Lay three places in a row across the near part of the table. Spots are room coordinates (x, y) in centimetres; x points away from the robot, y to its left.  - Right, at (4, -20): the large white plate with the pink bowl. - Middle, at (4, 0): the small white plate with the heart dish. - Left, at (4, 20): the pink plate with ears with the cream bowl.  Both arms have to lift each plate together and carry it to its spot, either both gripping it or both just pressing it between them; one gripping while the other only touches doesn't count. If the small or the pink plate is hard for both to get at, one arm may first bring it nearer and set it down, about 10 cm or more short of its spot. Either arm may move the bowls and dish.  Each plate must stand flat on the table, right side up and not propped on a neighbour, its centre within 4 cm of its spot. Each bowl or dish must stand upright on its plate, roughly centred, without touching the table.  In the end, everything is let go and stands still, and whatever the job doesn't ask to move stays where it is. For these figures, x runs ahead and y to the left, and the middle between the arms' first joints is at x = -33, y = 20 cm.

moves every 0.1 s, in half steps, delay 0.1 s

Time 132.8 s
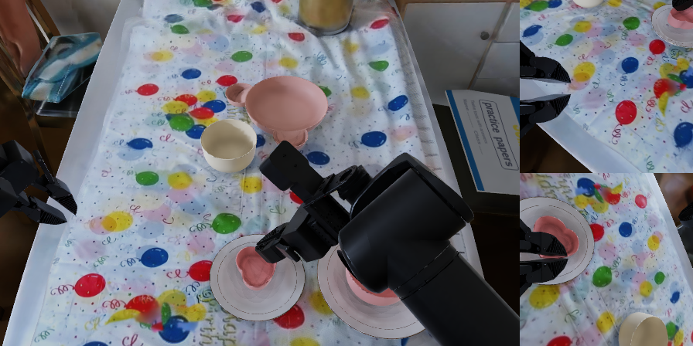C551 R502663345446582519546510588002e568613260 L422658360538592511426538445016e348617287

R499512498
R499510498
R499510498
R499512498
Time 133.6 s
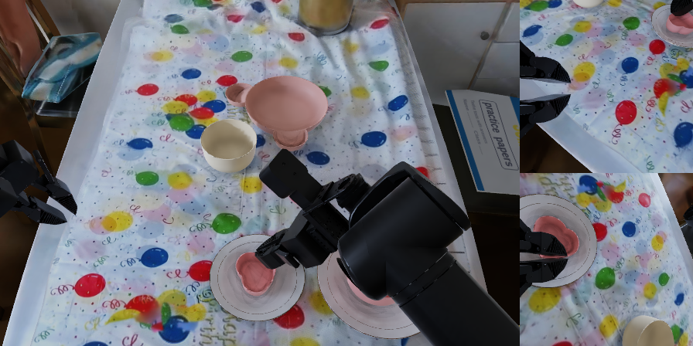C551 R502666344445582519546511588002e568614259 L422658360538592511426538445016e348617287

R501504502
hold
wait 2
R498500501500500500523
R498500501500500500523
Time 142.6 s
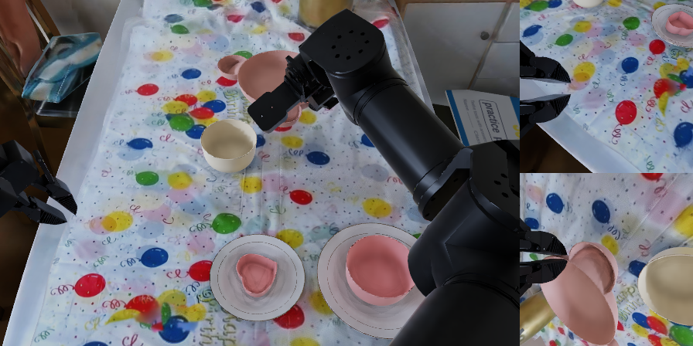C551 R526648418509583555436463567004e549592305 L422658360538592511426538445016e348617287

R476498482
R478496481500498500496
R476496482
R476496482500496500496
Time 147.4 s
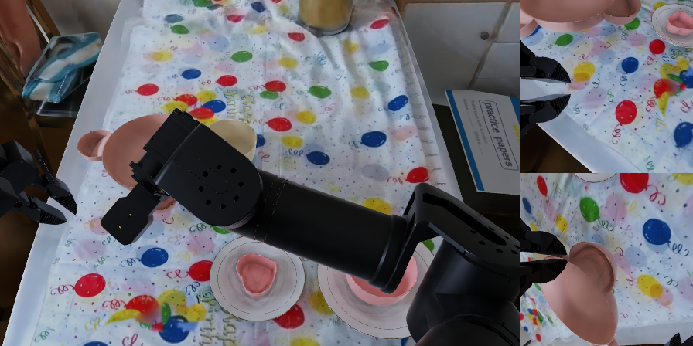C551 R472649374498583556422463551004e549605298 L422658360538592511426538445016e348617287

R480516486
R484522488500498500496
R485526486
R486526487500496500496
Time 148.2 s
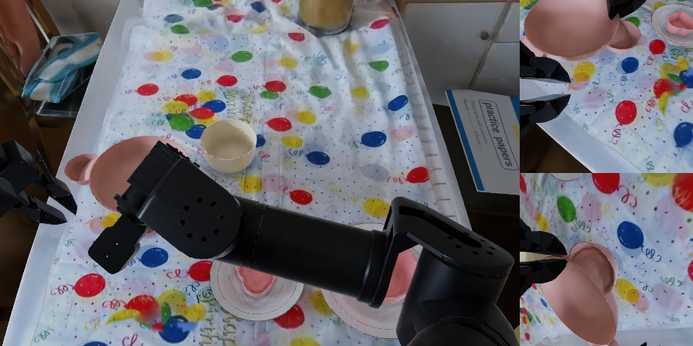C551 R467657369497583556421464549004e547609297 L422658360538592511426538445016e348617287

R496520498
R497520499
R497518499
R497514499
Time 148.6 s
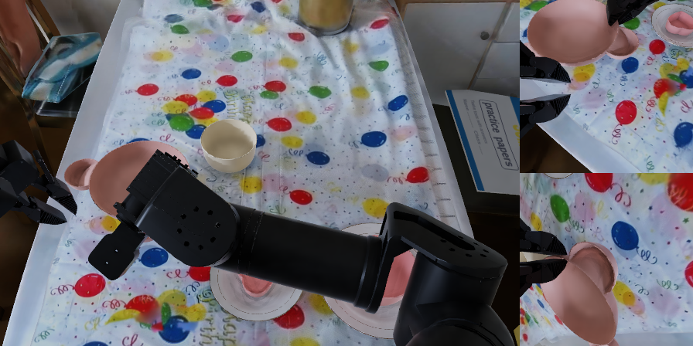C551 R466660369497583556421464549004e546610297 L422658360538592511426538445016e348617287

R497514499
R497512499
R499512498
R497510499500498500496
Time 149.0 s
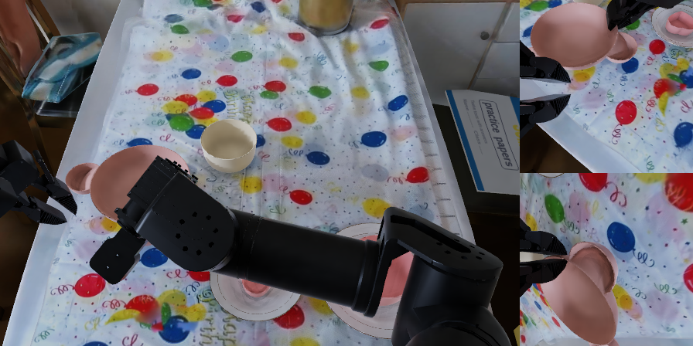C551 R466663368497583556421464549004e546611297 L422658360538592511426538445016e348617287

R497510499
R497510499
R499510498
R497508499
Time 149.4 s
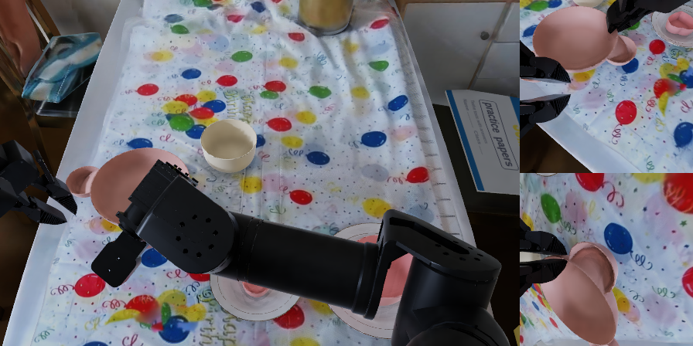C551 R466664368496583556420464548004e546611296 L422658360538592511426538445016e348617287

R498508501
R497508499
R499510498
R497510499
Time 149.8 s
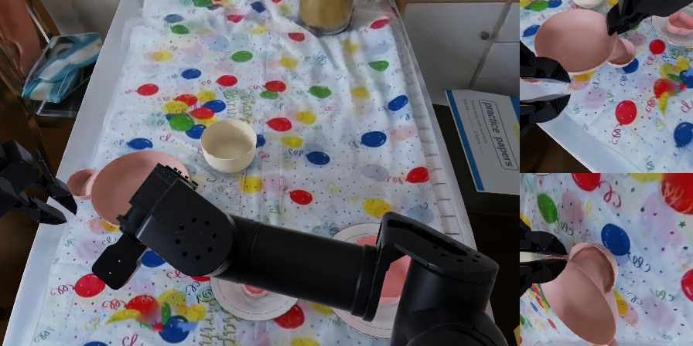C551 R466666368496583556420464548004e546612296 L422658360538592511426538445016e348617287

R497510499
R497508499
R500506500
R499506498
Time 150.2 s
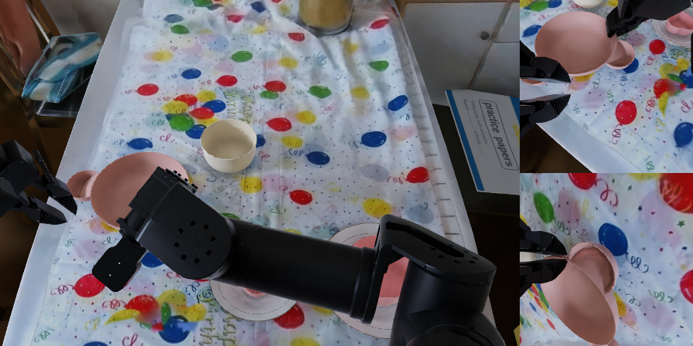C551 R465667368496582556420463548004e545612296 L422658360538592511426538445016e348617287

R501506497
R501506497
R501506497
R501506497
R501506497
R501504497
R501504497
R501504497499500498520 L508500507500500500508
R501504497499500498520 L518502515500500500508
R500502500500500500517 L522504519500500500506
R499496503501500502507 L518504515
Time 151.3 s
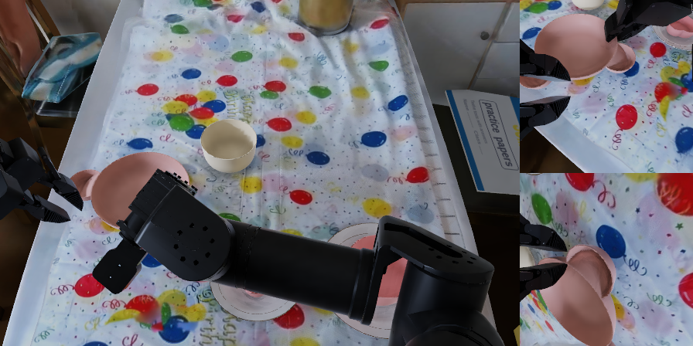C551 R466668368497583556420464548019e545613296 L424658362538592511426538445022e350617289

R499496503 L516506512
R499496503 L516510512
R501496502 L515510510
R501496502 L508506507e500492509
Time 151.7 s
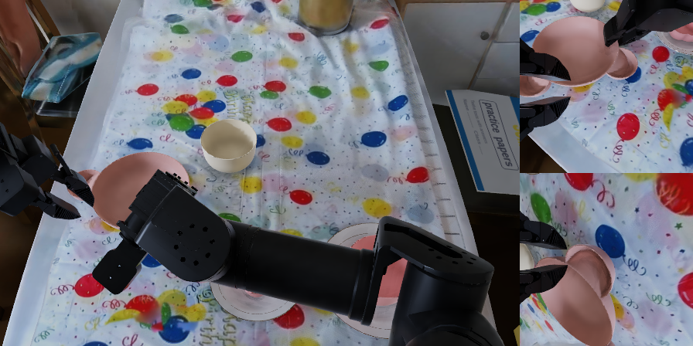C551 R465668368496583556420464548023e545613296 L427660364538592511426538445023e353617291

R501496502 L507508505e498492505
R499496503 L502512503
R499494503 L504514502
R498496501 L507514501
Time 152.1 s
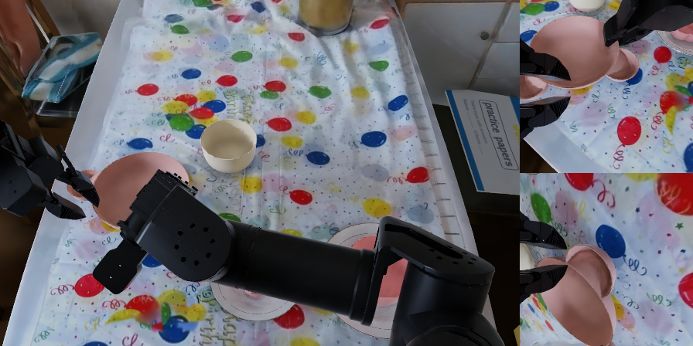C551 R466668368496583556420464548023e545613296 L428661365538592512426538445023e354617292

L507514501
L504512500
L504510500
L504510500
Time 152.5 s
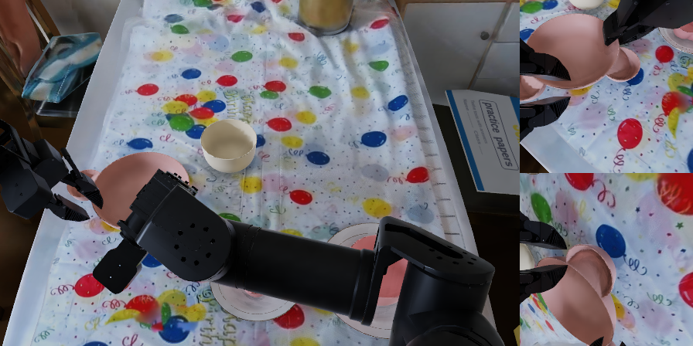C551 R466668368496583556420464548023e545613296 L429663366538592512426538445023e355617292

L506510499
L504510500
L504510500
L504510500
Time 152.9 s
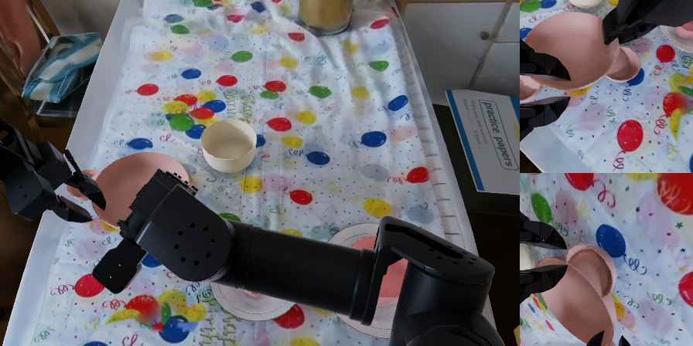C551 R465668368496583556420464548023e545613296 L430665366538592512426538445023e355618293

L504510500
L504510500
L504510500
L506510499
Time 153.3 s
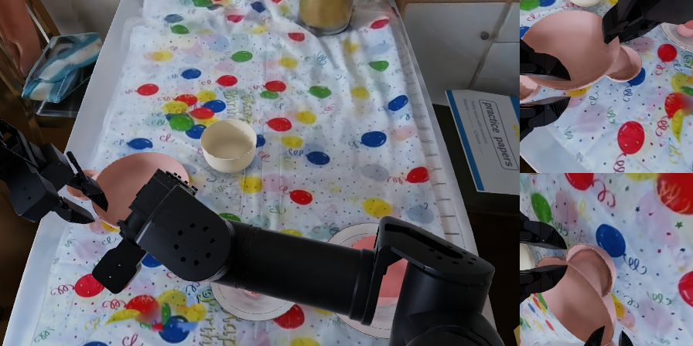C551 R465668368496583556420464548023e545613296 L430666366538592512426538445023e356618293

L503510498
L503508498
L502506499
L502504499
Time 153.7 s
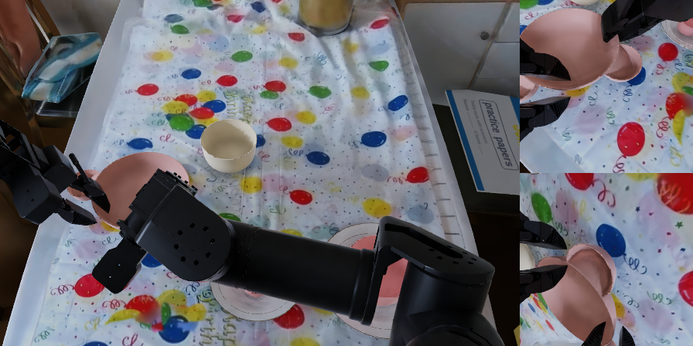C551 R465667368496583556420464548023e545613296 L431667366538592512426538445023e356618293

hold
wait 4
R500498500500500500477 L502500499500500500477
R500498500500500500477 L500498500500500500477
R500498500500500500485 L500496500500500500485
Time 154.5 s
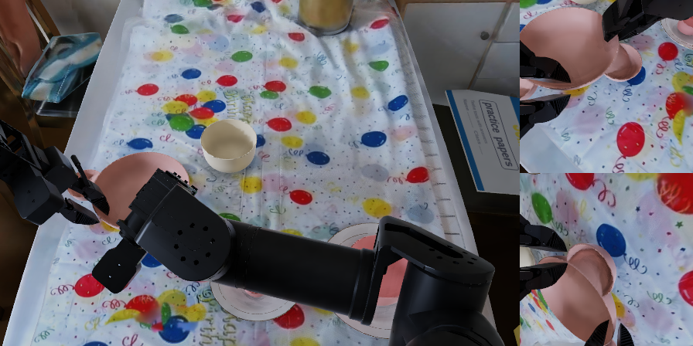C551 R465667368496583556420464548010e545613296 L431667366538592511426538445010e356618293

hold
R502498499
L498496501
R502484499 L499482498
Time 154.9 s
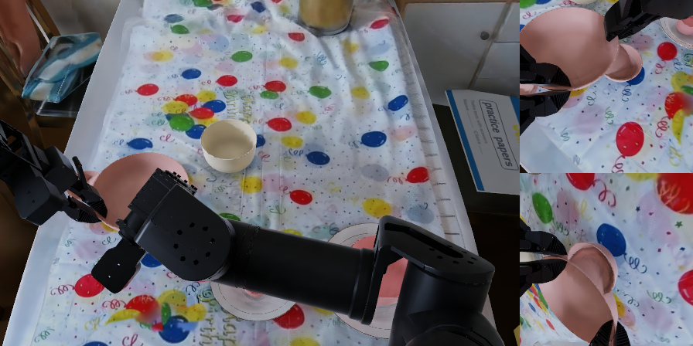C551 R465667368496583556420464548004e545612296 L431667366538592511425538445005e356618293

R502470496 L500468496
R502448496 L500446496
R502434495 L500432496
R502454499 L500452500
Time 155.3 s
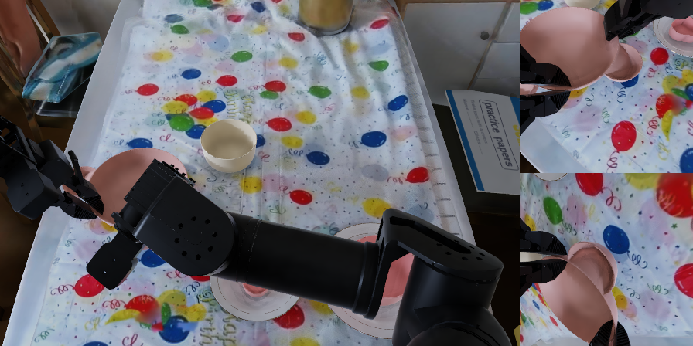C551 R466658366496583556420464548004e546610297 L431659364538592510425537445005e356617293

R501484502 L499480503
R501500502
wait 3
R503502489 L501498490
R506502478500498500496 L503500477
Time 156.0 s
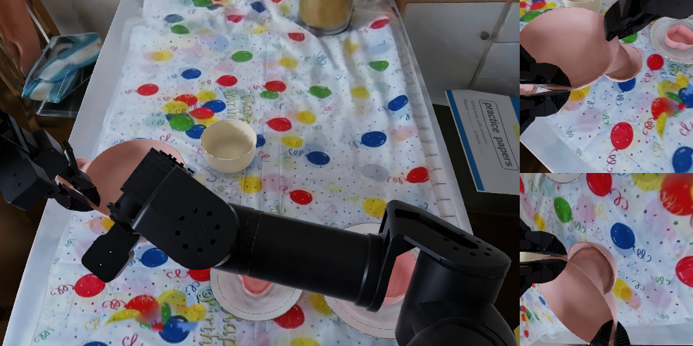C551 R465656366496582557420463548004e547609297 L431656364538592512426538445005e355617293

R507504471 L507502471
R507506471 L506504469500498500496
R507506471499498498496 L504502470
R507506471 L504504470500498500497
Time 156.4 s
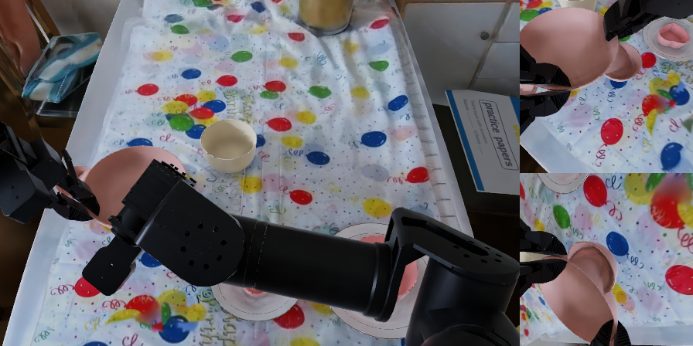C551 R467656361495582557419464547004e550609295 L433656358538592512426538444004e352618290

R507506471500498500496 L505502472e481496488
R507508471498496501496 L506504469501498502497e481494488
R507506471 L506504469
R508506470 L506504469500498500497
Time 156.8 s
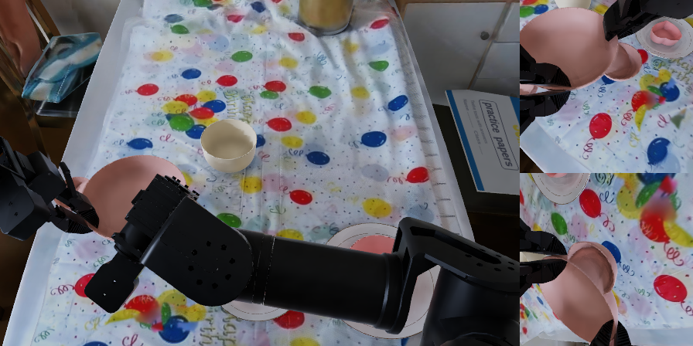C551 R468656356494582556419463545004e552609292 L434656352537592513427538443004e349618287

R507508468499498498496 L506506469
R507508471 L504504470500496500497
R506506474500498500496e514492492 L503504473
R508506473e514490492 L506504474
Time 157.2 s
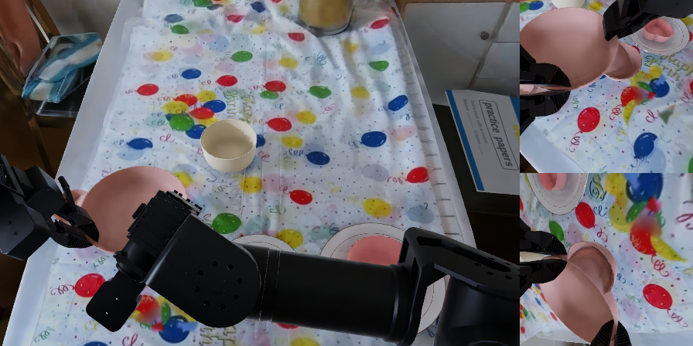C551 R468657351494582556418463544004e554609290 L435657347537592513428538441004e348619284

R508506473499496498496 L506504474500498500497
R507506471 L504504470e487496489
R507508471 L504506470500498500497e486496487
R506510469498498501496 L504506470501498502497
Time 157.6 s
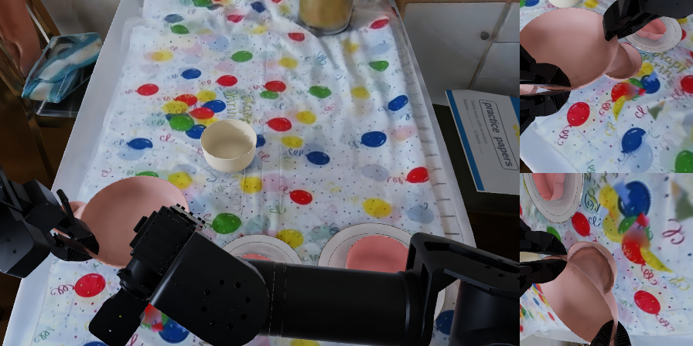C551 R469657345492582557417464542004e557608288 L436657341537592514429538440004e346620280

R508510470 L506506469
R507508468497498499496 L506506469500498500497
R507508471 L504506470
R506512474500498500496 L503510473498498501497
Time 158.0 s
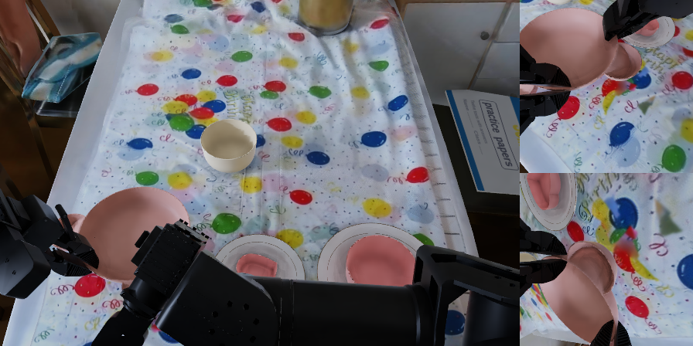C551 R470658341491582556416463541004e559608286 L437658336537592515430538439004e345620278

R507514475 L503512477
R506516478 L504512479
R505514481497498499496 L501512481500498500497
R505512481 L502510483
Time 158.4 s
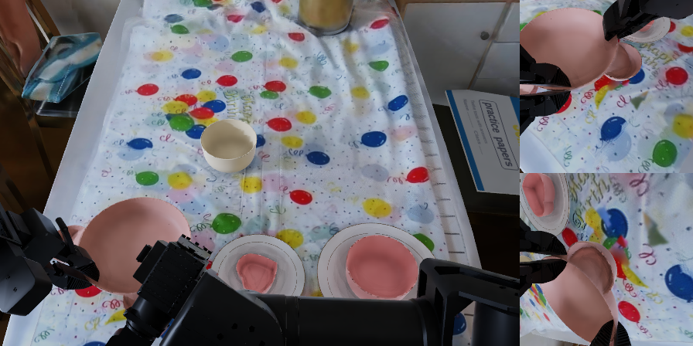C551 R471659337491582557416463540004e560609284 L437660331537592515431538438004e344621276

R505512481 L502510483
R504510486 L500508488
R504512491 L501510493
R503514494 L501512497
